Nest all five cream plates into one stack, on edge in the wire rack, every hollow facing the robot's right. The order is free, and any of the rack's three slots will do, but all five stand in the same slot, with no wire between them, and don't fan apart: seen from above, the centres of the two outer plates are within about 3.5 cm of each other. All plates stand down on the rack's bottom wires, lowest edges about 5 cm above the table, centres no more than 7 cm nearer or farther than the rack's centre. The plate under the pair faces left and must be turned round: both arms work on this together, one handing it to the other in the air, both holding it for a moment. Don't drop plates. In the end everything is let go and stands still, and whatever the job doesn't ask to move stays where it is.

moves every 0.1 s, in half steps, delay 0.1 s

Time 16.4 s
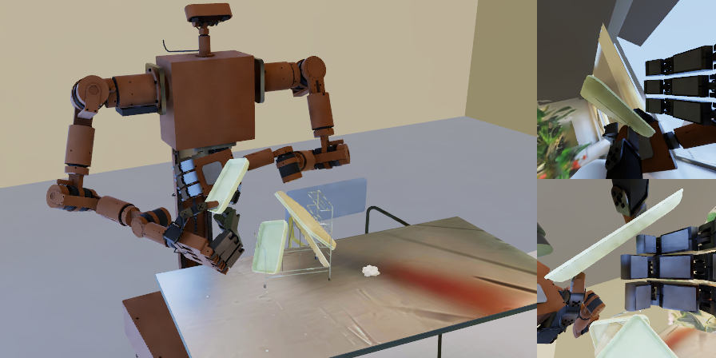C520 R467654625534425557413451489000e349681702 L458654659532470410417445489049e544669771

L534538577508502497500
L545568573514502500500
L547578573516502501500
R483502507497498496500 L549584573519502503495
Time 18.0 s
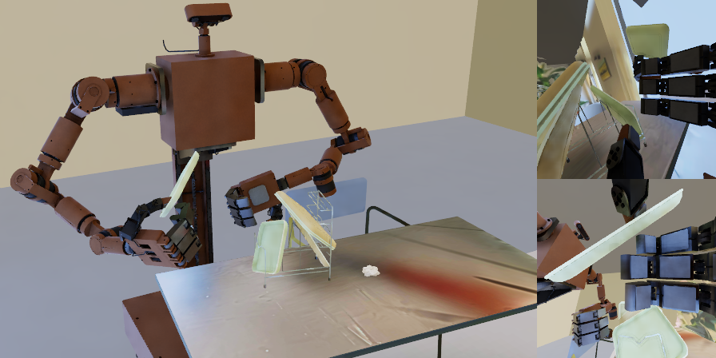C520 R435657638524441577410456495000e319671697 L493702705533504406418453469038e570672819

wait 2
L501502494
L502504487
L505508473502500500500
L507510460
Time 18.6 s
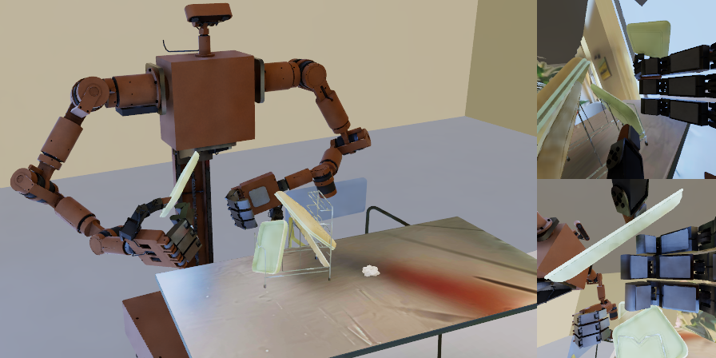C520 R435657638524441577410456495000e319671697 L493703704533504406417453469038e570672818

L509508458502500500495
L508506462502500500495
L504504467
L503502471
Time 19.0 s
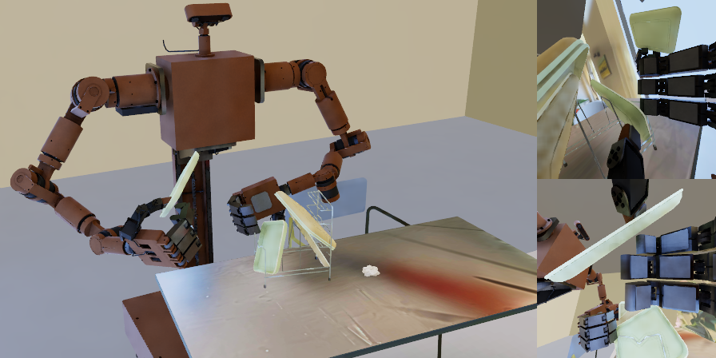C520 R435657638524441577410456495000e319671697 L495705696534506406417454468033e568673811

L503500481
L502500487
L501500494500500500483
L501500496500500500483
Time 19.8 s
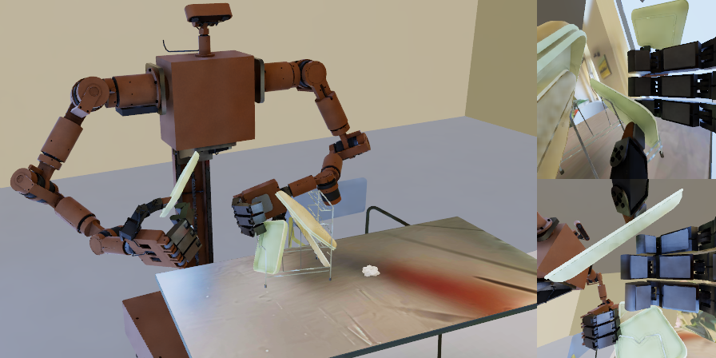C520 R435657638524441577410456495000e319671697 L496705691533505406417454468002e567673807

hold
hold
hold
hold
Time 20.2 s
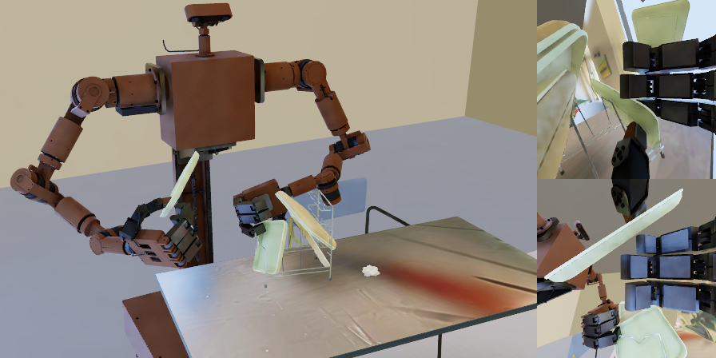C520 R435657638524441577410456495000e319671697 L496705691534505406417454468000e567673806

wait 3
L500496500502500498500
L498494498505500493500
L495488497509502482500
L493480495512502476500
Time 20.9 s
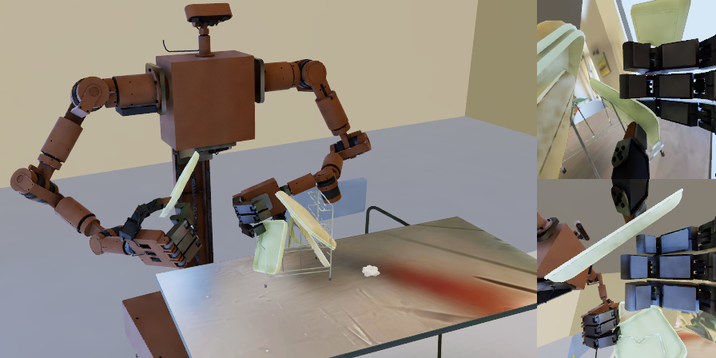C520 R435657638524441577410456495000e319671697 L496705691534508406416458466000e568672804

L492472491513502471500
L490470490515504469500
L485468484515504469500
L481470481517502469500
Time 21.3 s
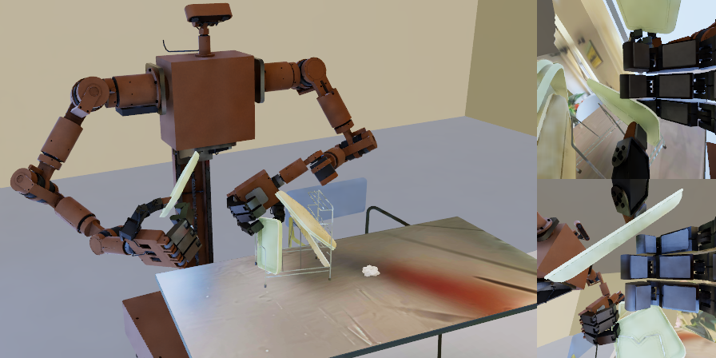C520 R435657638524441577410456495000e319671697 L494701690535513407409481463000e571668789

L476470478519500468500
L474470478519502466500
L475468482522500472500
L476464488527496477500
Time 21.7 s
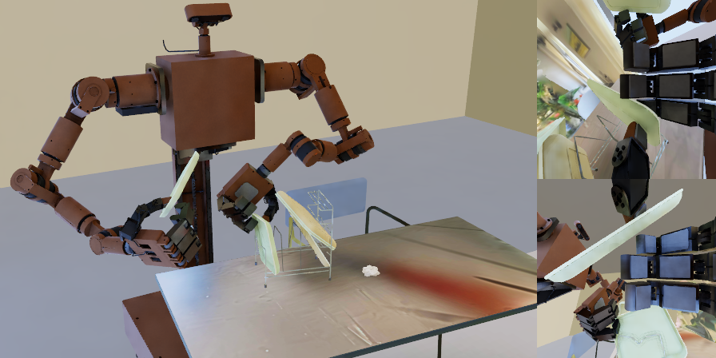C520 R435657638524441577410456495000e319671697 L490696687539520410408508461000e563661767

L476464492528494483500
L479466496528494485500e431454427
L484476499520496488500e447464450
L487482498513498494500
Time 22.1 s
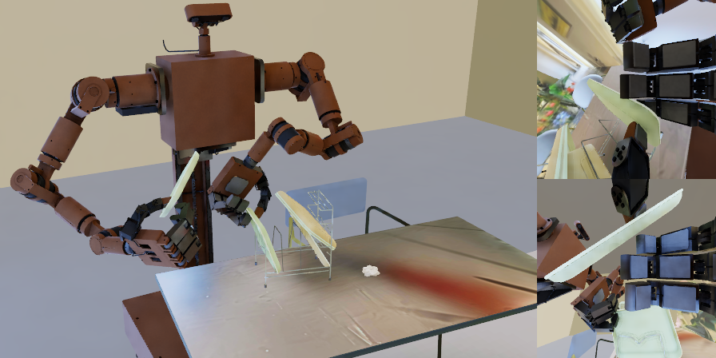C520 R435657638524441577410456495000e319671697 L485690686547532417412527461000e551652751

L495492497506500497500
hold
hold
hold
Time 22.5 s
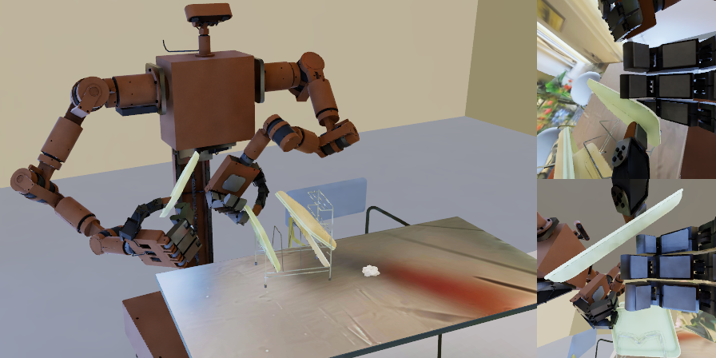C520 R435657638524441577410456495000e319671697 L485688686548534419413531462000e547649747

hold
L496502503502500498500
L495504507503500493500
L490508512508504486500
L489512516511506480500
L490514512507504485500
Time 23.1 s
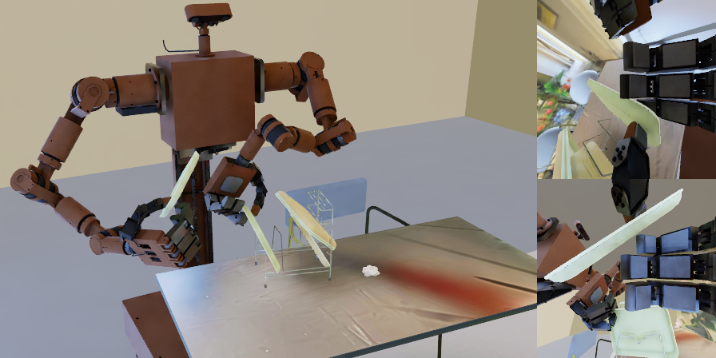C520 R435657638524441577410456495000e319671697 L483690688549534420415539464000e544647745

L495516507503502491500
L499512504e505492495
L500508502e511490494
hold
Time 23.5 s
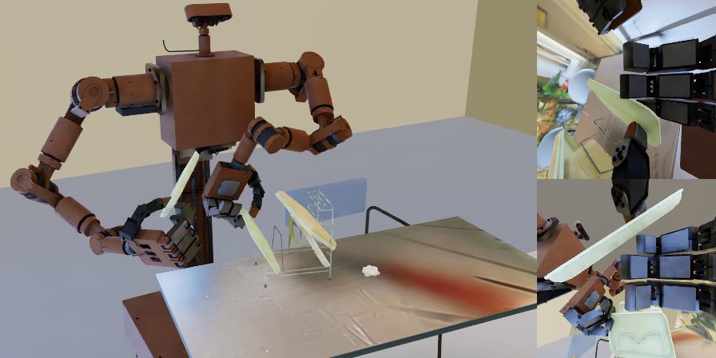C520 R435657638524441577410456495000e319671697 L482692689550533420417545467000e542645743

hold
hold
hold
L500500500500500500514
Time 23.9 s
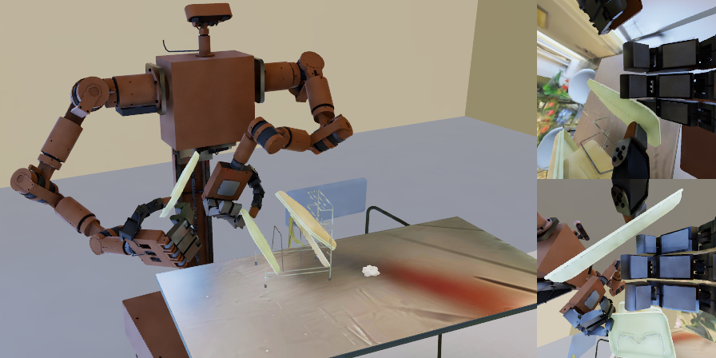C520 R435657638524441577410456495000e319671697 L482693689550533420417545467000e542645743

L500500500500500500508
L498500500500500500513
L498500500500500500512
L496500503500500500521
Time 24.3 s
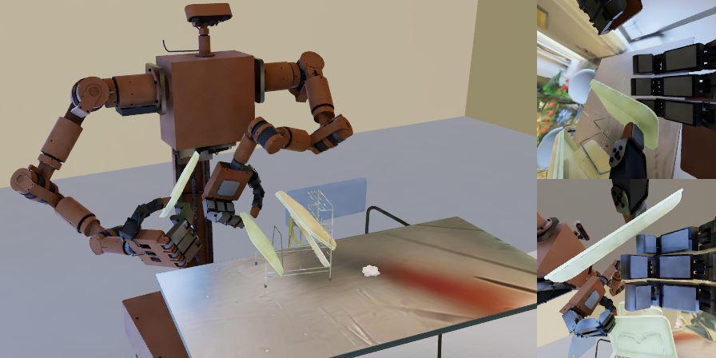C520 R435657638524441577410456495000e319671697 L482693689550533420417545467021e542645743

L496500503500498500515
L494500501500500500520e505488493
L492498501500500500515e505484491
L488490510500500500515
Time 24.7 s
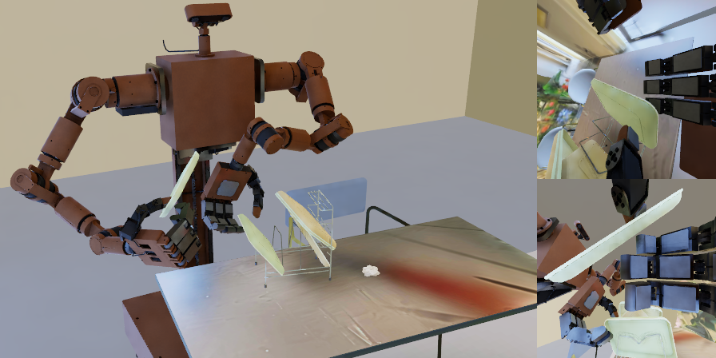C520 R435657638524441577410456495000e319671697 L482693690550533420417545466053e543644743

L481484518500500500509
L470474527
L465466534
L484466535511500504500
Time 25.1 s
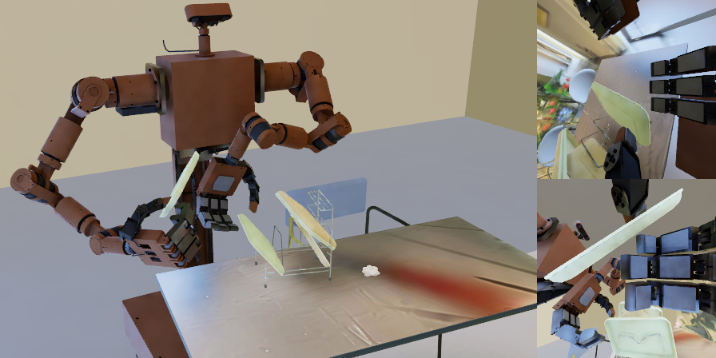C520 R435657638524441577410456495000e319671697 L477689694551533421418545465064e542643742

L506470535520498509500
L546464543531500505494e527480489
L581460549540502497495e534470486
L601456544528506477496
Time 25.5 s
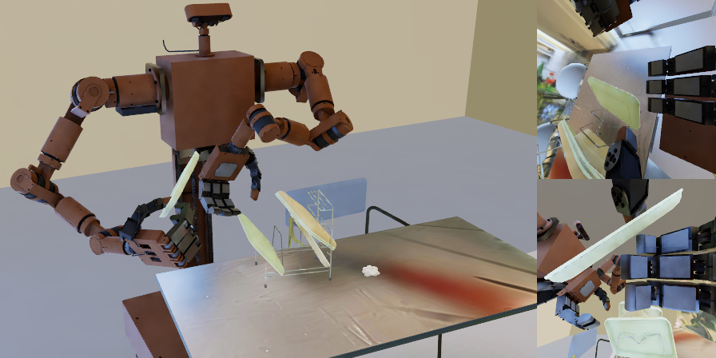C520 R435657638524441577410456495000e319671697 L482681703550548428416548474058e543640740

L604458537516512463493
L591476523509500458496
L578492515505486457494
L549504502501482469500
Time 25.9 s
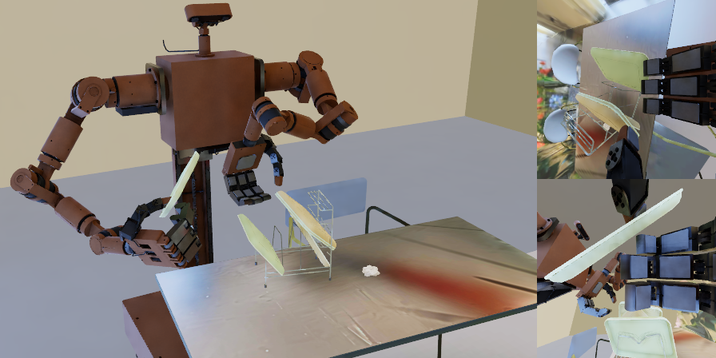C520 R435657638524441577410456495000e319671697 L503675710562542434432571481046e546633737

L524506496497484482500e488506500
L507504495497492492500e490510502
hold
hold
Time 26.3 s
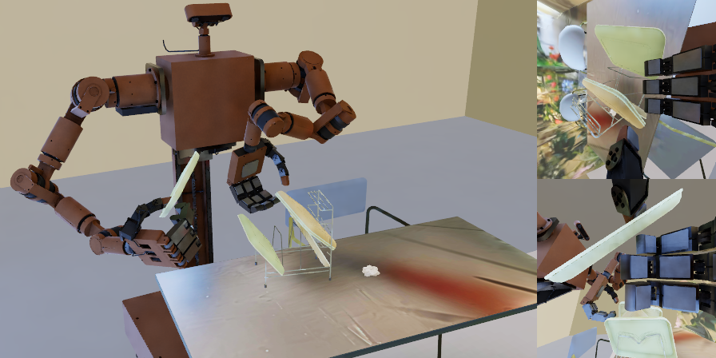C520 R435657638524441577410456495000e319671697 L508676709572533439443578475047e545633737

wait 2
L503504495
L508506490
L519512481502500502500
L528516473
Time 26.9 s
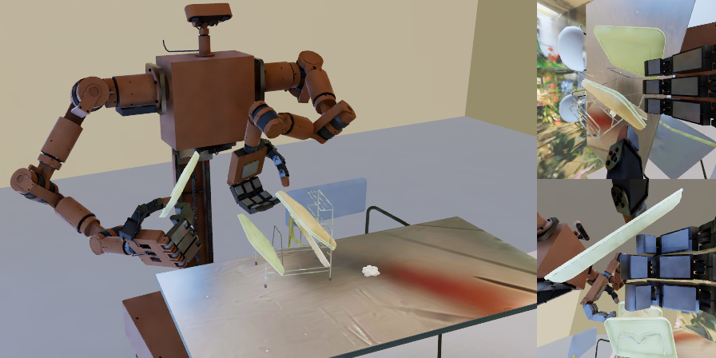C520 R435657638524441577410456495000e319671697 L508677708571534438442578476047e545633737

L530516473502498500493
L524516476502498500493
L521514478e498506502
L519512482e496510503
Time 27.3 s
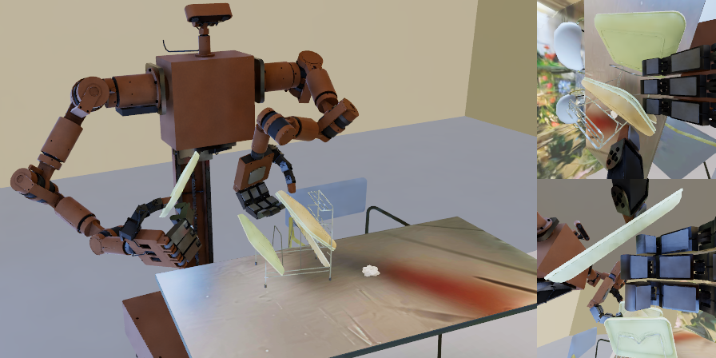C520 R435657638524441577410456495000e319671697 L514680702571535439442578476040e547632737

L512510488
L507506493
L503502495500500500476
L504502497500500500476
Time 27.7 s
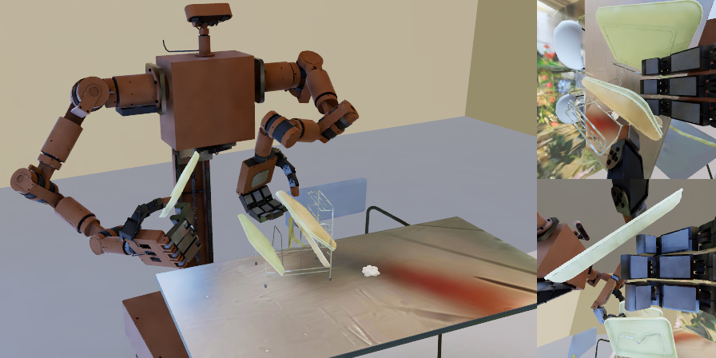C520 R435657638524441577410456495000e319671697 L516682700571535440442578476026e547633737

L504502497500500500496
L506502497500500500491
L504502497
L502500500500500500496
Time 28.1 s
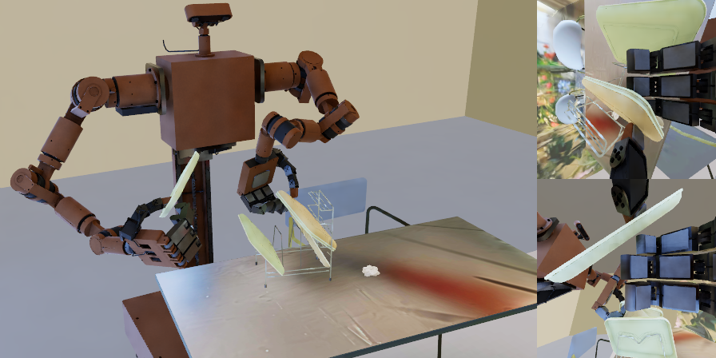C520 R435657638524441577410456495000e319671697 L517682699571535439442578477004e547633737

hold
hold
hold
hold
